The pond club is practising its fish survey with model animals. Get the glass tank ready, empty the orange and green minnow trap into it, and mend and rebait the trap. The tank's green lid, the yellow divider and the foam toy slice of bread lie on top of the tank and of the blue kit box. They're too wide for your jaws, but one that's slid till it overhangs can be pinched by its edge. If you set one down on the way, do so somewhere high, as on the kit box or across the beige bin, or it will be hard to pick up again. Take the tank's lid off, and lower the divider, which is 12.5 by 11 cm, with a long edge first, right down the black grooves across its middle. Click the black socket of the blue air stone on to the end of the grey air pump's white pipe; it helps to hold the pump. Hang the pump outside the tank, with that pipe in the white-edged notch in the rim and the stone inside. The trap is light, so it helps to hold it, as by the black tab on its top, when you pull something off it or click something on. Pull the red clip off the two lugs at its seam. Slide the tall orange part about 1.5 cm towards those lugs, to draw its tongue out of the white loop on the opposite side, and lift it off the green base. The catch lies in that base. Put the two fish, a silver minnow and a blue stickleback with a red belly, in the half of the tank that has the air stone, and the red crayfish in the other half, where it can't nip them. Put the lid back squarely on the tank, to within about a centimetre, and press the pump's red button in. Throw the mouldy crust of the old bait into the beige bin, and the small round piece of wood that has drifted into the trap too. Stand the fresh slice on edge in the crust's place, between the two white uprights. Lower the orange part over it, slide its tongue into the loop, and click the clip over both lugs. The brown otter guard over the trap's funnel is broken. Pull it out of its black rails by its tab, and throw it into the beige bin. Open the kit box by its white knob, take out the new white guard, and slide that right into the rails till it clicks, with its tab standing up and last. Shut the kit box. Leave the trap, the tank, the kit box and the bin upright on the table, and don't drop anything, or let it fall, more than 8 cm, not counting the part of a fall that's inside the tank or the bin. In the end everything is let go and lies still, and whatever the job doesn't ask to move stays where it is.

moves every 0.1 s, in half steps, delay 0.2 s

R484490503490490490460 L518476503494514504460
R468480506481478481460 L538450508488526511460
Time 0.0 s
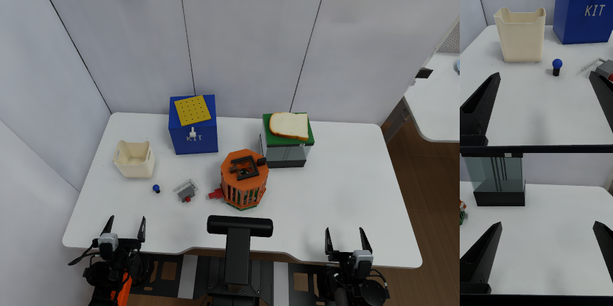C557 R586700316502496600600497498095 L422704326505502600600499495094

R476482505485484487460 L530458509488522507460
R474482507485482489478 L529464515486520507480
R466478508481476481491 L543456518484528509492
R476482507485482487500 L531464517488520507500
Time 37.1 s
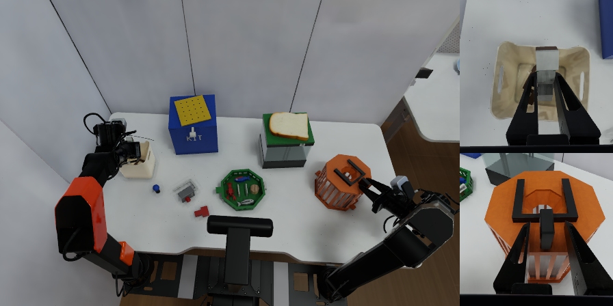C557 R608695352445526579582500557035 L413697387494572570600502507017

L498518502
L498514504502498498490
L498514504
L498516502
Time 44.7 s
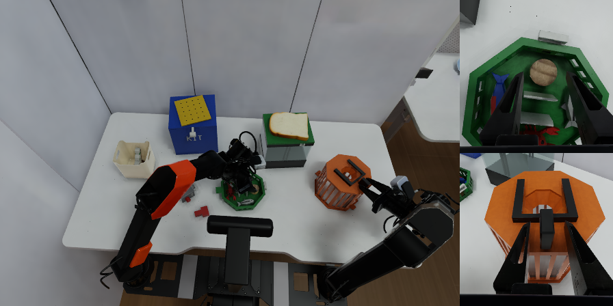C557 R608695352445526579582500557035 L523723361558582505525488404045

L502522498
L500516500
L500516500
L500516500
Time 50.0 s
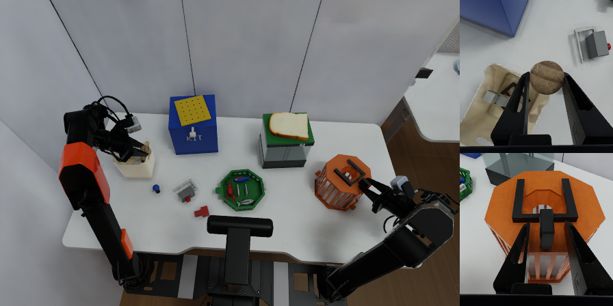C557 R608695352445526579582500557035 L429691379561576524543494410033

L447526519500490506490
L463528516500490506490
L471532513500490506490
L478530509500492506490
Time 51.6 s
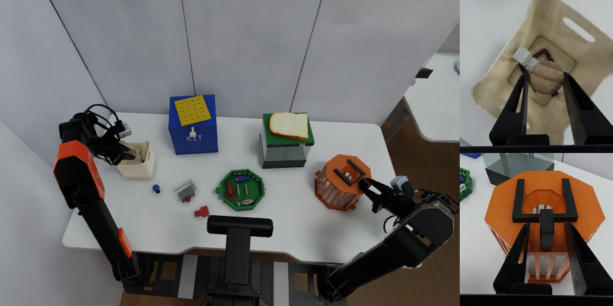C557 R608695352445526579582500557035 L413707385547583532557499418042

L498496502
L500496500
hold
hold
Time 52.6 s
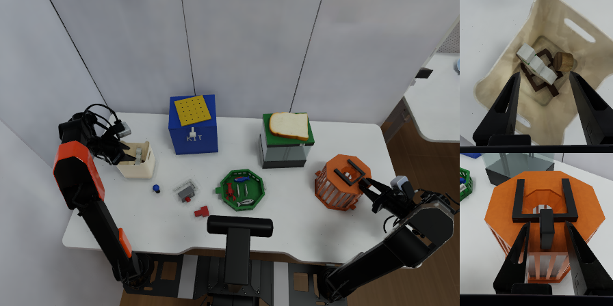C557 R607694352444526579582501557035 L412706386546582534561499421052

R473480557496484494500 L537450514514482499500
R461500568498480492500 L533456512512482499500
R470500545500484494500 L522472507508490502500
R472502547500486496500 L526474507508490500500
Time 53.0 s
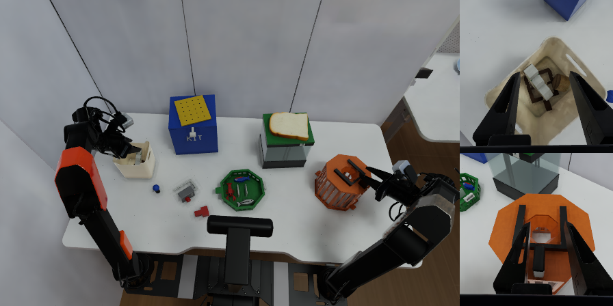C557 R604687360438531572576501565035 L418697391539578549576502435052

R469502558498488498500 L527472513508482498500
R459502568500486496500 L533466516510482500500
R470502545500490496500 L526474509508490502500
R472502545500492496465 L526478509508490500518
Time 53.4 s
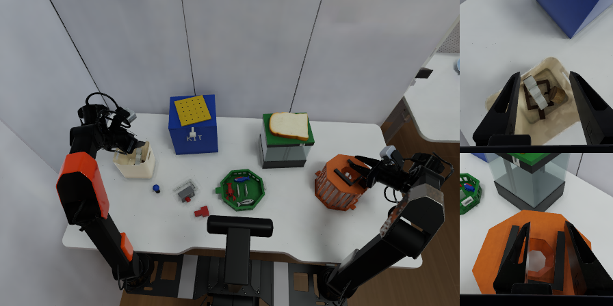C557 R598687371433533567571501570035 L422692393533575557584504446052

R469502558498494498465 L529480513508484498518
R461502568502492498479 L535476516510482500510
R472502545 L528482509506490500500
R472504547 L530482509506490500500
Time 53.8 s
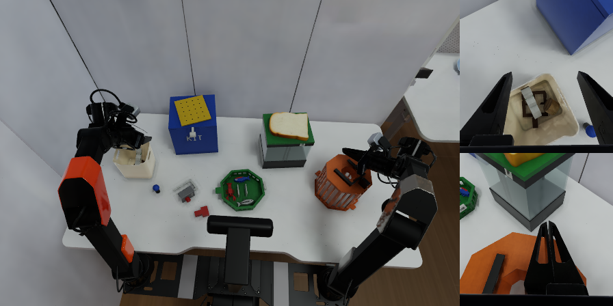C557 R594687379431534564569501573001 L425688396527572563589505455069

R469504560 L529482515508484498500
R461504568 L539480518510484498500
R472504545 L529488511506490500500
R472502547 L533490512506490500500
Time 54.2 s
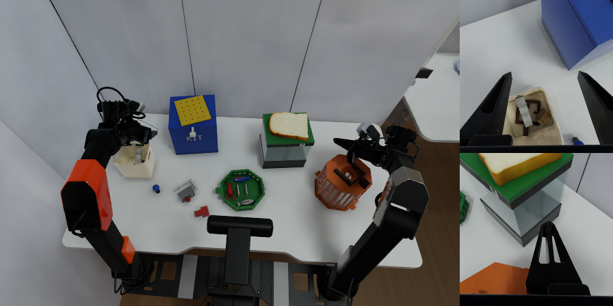C557 R588688392431534564568501573000 L430684399519568570595506469070

R469502560 L533488518508482498500
R459502568 L543486522508482498500
R472506545500496500500 L533494514504492500500
R485502521 L541496520506486500500
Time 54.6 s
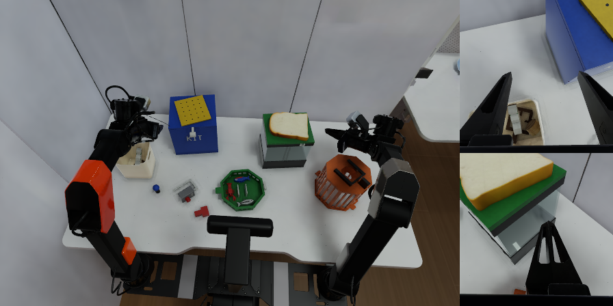C557 R583688401431534564568500573000 L434682402511565575598506480070

R496500506 L547498530510472498500
L568500535512472497500
L570506537510472498500
L551512524504486500500
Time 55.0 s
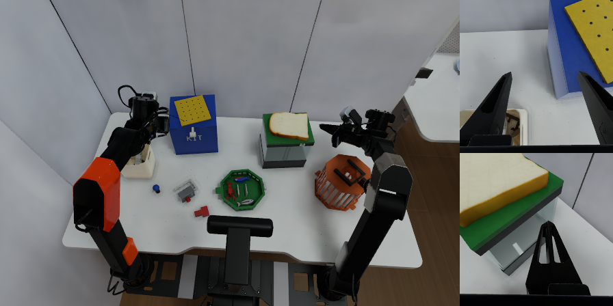C557 R581689405430534563567500574000 L440679406498559581600505498070

L547516522502488500500
L539512522504480500500
L545512522502484500500
L535518512498494502500
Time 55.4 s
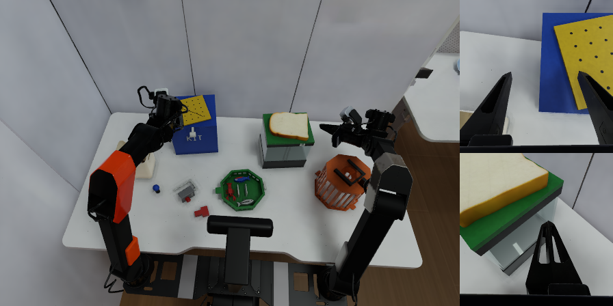C557 R581689405430534563567500574000 L448677411484553583598502518070

L527514513500494502500
L523508513502490500500
L527506513502492500500
L525512511500494502500
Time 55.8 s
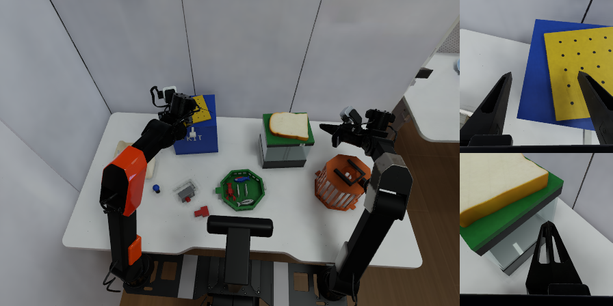C557 R581689405430534563567500574000 L452678414479552583597501524070

L522512509500494502500
L520510509500494502500
L520510509500494500500
L518510507
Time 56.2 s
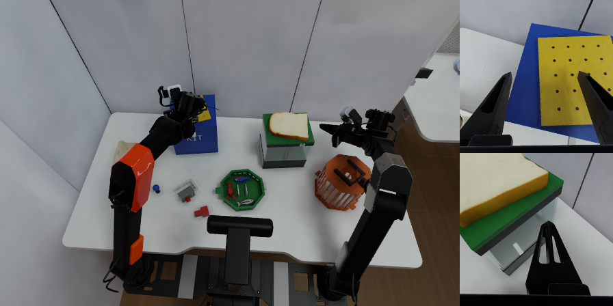C557 R581689405430534563567500574000 L455678415474550583595500530070

L514510505
L508508502
L506506500
L506506500
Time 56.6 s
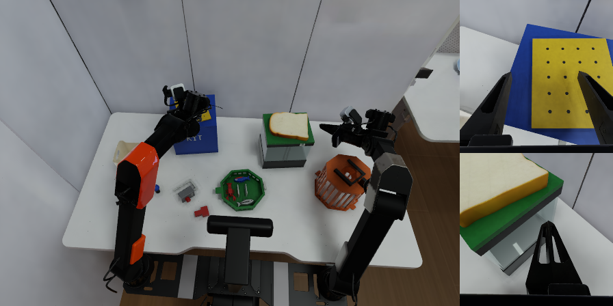C557 R581689405430534563567500574000 L457679417473550582595499532070

L506506500
L504504500
hold
hold
hold
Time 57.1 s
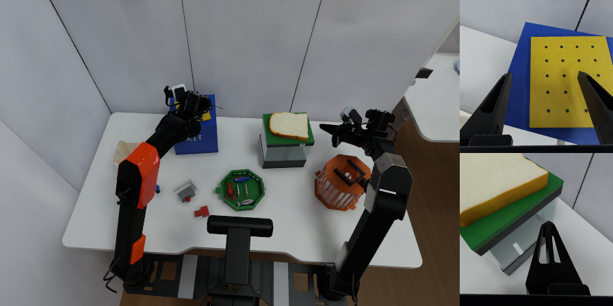C557 R581689405430534563567500574000 L458679417473550582595500532070

R478500493 L499510520505500486500
R455502488498500500500 L496518540511500471500
R443500487 L494532538507502476500
R445500491 L491542526503502486500
R452502494 L517530519502510494500
R448506493 L537512518500520500500
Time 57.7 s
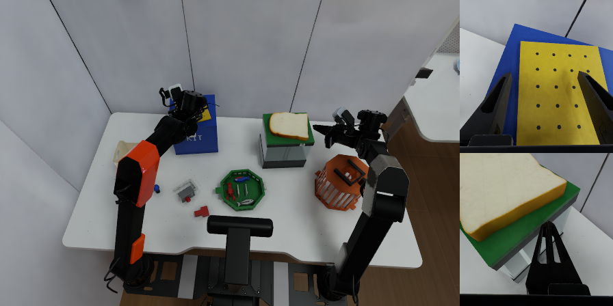C557 R574689404430535563567501574000 L459683422481549585594485530070

R448506493 L545504520500524500500
R448508493 L543506522500522500500
R466504496 L527506515500512500500
R484504495 L525508511498512500500
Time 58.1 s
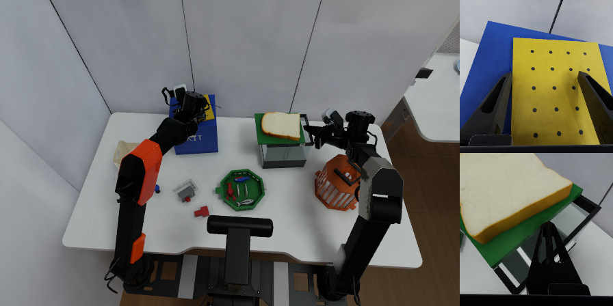C557 R565689403431534563567500574000 L464685426492549587597484519070

R496502498 L529508511498516500500
R496502498 L529506511498514500500
R496502498 L516506505498508500500
R496502498 L514506505498508500500
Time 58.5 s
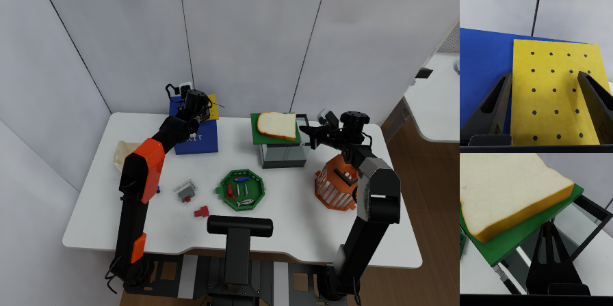C557 R562689403430534563567500574000 L470685428499549587598484510070

R498502498 L518506505498508500500
L518506507500508500500
L518506507500510500500
L518506505498510500500
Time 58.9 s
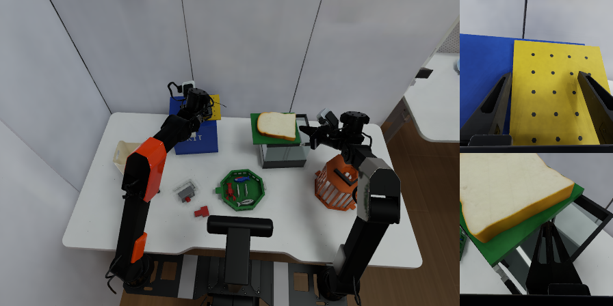C557 R562689403430534563567500574000 L472685429504549587599484505070

L516506505498508500500
L510506504
L506506502
L504506500
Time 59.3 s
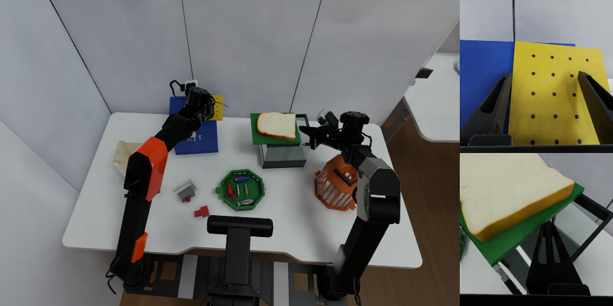C557 R562689403430534563567500574000 L475685430507549587599484501070

L504506500
L504506500
L504506498
L502506498
hold
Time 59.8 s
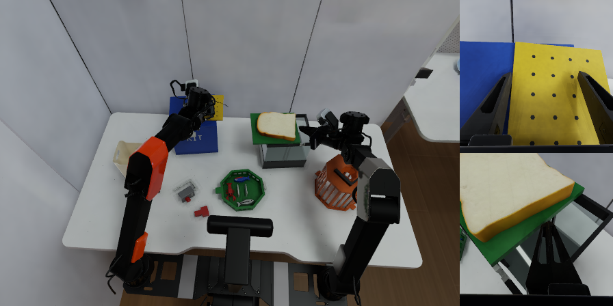C557 R562689403430534563567500574000 L475685431508549587599484500070

hold
hold
R522476493498504496500 L477476477492502500500
R543450486494508492500 L452448454484502503500
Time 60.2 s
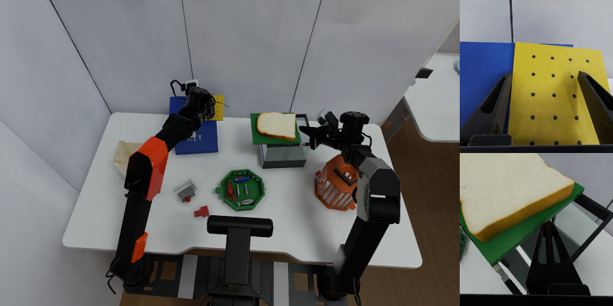C557 R562689403430534563567500574000 L475685431508548587599484500070

R517438475493512488500 L441452437478500505500
R480440469495514486500 L443462439482498505500
R450450460491510488500 L453470436484500505500
R461466472494506492500 L464476454490500502500
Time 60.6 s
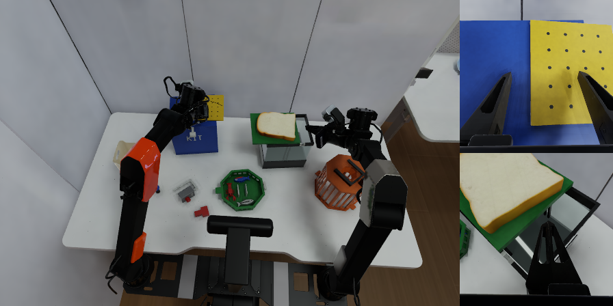C557 R564683398438544564572501569000 L469683419509564577599488499070

R461472472496506492500 L462478454490500502500
R454476468494510490500 L457486444484502505500
R442474461494508490500 L453488436480502507500
R459474472498504494500 L464484460490500502500
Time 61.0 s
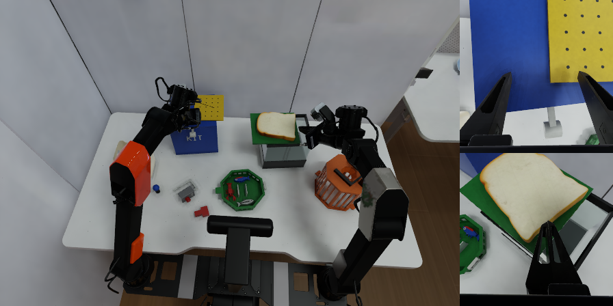C557 R556679392446553565577501564000 L463684408509574567600491497070

R457488474500502496540 L464490462490500502470
R451502472498506496540 L460502450484502505470
R434508463496504496540 L453508438480502507483
R457502476500500498540 L466498462490500504500
